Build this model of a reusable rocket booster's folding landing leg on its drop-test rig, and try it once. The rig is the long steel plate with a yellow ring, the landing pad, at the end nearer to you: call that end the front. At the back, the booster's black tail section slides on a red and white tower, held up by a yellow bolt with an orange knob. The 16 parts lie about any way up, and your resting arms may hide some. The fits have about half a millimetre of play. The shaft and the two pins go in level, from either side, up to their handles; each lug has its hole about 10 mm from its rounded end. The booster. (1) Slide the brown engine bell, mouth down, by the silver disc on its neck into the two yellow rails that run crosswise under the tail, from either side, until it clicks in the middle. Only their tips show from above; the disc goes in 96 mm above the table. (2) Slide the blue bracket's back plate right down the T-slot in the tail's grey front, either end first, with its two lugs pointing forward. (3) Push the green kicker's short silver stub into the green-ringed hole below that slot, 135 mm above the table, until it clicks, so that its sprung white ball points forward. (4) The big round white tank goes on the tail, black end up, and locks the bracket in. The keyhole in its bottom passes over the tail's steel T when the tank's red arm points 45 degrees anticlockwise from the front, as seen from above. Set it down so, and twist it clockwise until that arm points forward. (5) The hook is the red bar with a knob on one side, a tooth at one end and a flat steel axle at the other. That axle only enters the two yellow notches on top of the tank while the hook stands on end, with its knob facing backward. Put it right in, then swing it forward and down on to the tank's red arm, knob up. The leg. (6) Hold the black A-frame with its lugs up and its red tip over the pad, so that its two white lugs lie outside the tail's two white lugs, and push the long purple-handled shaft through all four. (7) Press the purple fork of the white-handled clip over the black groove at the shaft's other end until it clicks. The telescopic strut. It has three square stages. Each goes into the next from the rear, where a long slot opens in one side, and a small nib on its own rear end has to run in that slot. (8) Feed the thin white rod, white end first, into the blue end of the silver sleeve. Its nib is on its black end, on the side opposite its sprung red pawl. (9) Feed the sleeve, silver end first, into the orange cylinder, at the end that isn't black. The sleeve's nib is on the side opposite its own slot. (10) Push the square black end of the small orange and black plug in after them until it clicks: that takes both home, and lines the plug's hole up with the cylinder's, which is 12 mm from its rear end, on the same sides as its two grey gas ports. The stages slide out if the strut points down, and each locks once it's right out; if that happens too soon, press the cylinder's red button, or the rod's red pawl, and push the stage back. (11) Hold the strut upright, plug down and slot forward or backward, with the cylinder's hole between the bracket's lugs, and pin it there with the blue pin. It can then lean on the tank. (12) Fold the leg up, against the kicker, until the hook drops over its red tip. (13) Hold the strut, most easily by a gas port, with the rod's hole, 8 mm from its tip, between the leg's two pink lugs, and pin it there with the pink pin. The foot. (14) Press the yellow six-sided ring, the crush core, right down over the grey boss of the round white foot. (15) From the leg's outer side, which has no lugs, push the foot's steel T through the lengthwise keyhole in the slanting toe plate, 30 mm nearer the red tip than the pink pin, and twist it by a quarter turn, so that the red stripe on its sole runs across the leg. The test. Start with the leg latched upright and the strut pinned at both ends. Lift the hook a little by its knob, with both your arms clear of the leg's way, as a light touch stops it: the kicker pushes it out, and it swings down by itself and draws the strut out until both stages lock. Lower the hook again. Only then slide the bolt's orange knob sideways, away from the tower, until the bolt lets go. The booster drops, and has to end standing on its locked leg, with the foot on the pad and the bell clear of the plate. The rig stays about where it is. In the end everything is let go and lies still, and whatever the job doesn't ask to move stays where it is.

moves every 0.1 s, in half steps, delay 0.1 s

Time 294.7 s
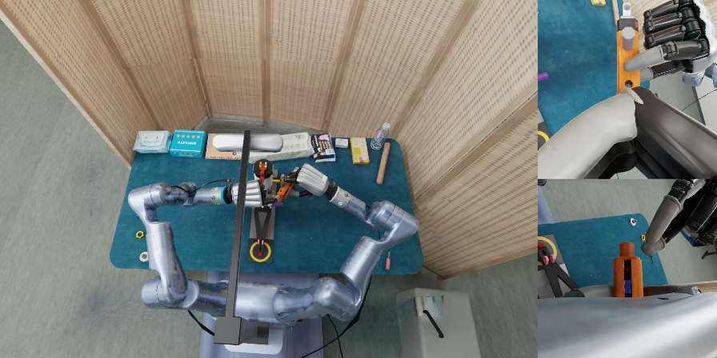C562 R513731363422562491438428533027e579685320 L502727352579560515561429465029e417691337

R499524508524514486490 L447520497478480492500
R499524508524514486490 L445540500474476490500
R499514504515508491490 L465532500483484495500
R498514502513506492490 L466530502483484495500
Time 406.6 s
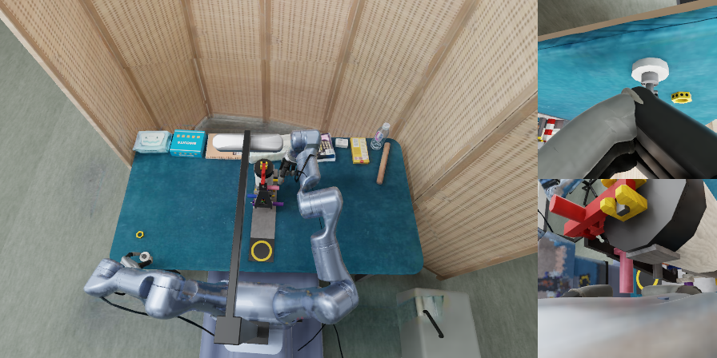C562 R509755382448563442505570571029e528675325 L368817323527568568405506531050e376733291

L481518487499502506500
L484514491499502506500
L489510494
L491510494499500504500
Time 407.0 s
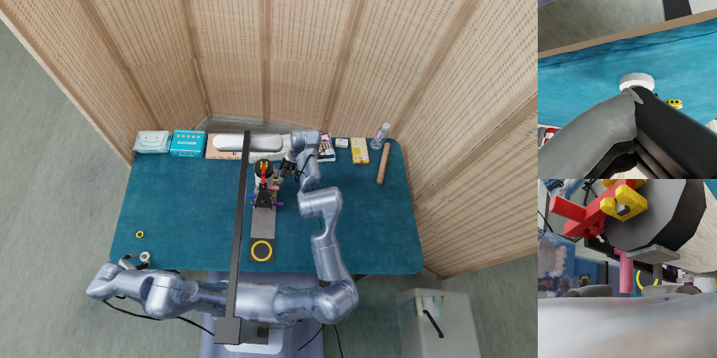C562 R509755382448563442505570571029e528675325 L364819321525570567406502533050e377735289

L491510494
L491510494499502504500
L489510494
L495508497
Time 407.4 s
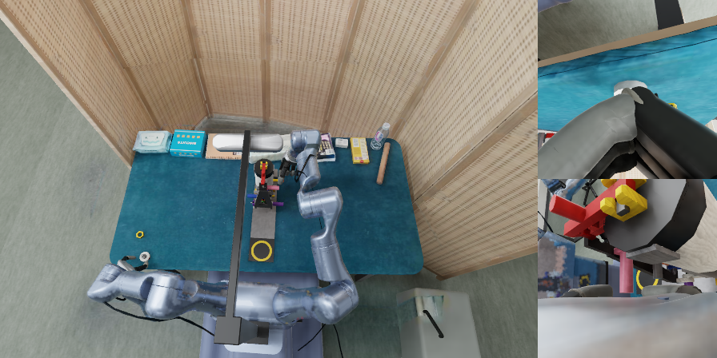C562 R509755382448563442505570571029e528675325 L362821320523571567406500533050e377736288

hold
hold
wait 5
L504508510500500502500
L505516519
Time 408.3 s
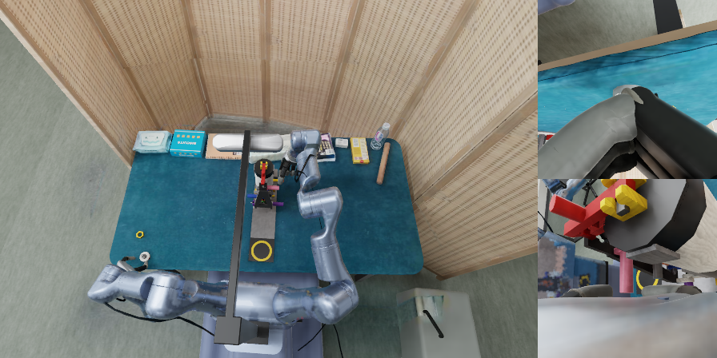C562 R509755382448563442505570571029e528675325 L362822319523571566406499534050e378737288

L506516525501500504500
L504510522
L503508518
L500504512
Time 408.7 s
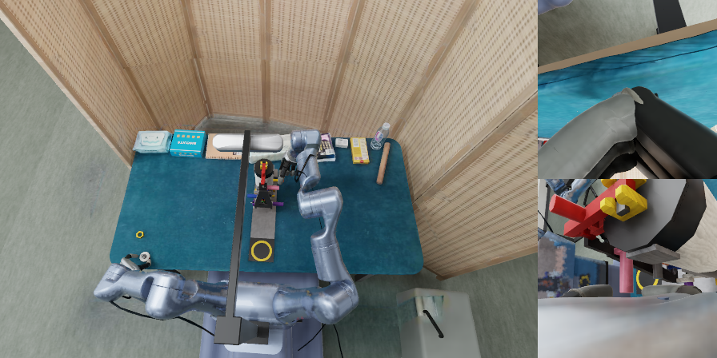C562 R509755382448563442505570571029e528675325 L363825323522572566406498534050e380740290

L502506510
L502508512
L502508512
L501506508
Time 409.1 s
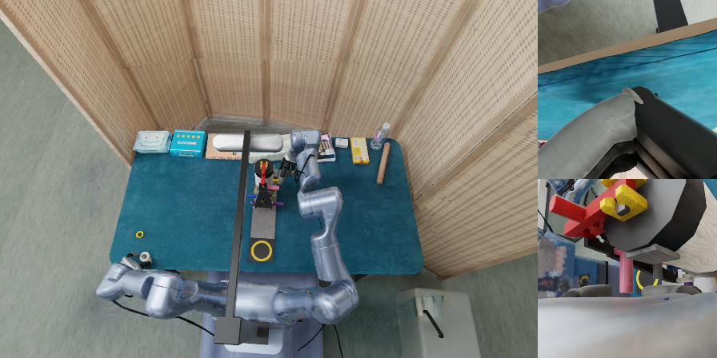C562 R509755382448563442505570571029e528675325 L363827324522572566406497534050e381741290

L501506504
L500504502500500502460
L498500502500500502460
L498498502500500500465
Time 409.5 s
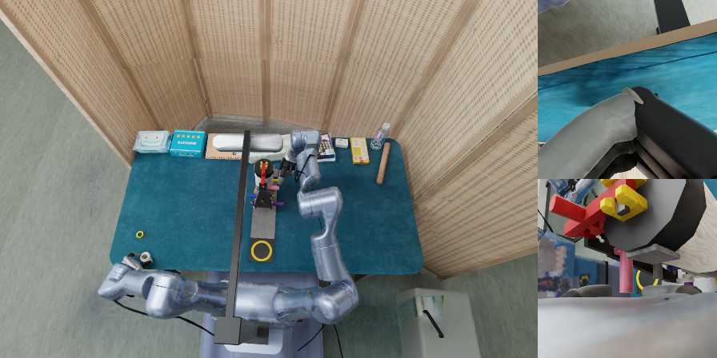C562 R509755382448563442505570571029e528675325 L363828325522572566406497534041e382742290

L498498502500500500464
L498498502500500500464
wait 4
R511502496494506503500 L502472500
R521504492489514504500 L502444500500500498490
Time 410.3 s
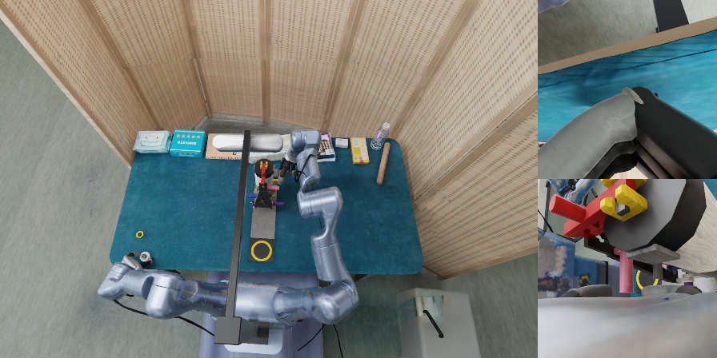C562 R509755382448562442505570571029e528675325 L363827325521572566406497534041e381740291

R522516478481522505500 L523438504491504485490
R518526464477526508500 L547448504481510471490
R515528461475528508505 L566460505478510467490
R513524461477528508500 L573468501478510467490
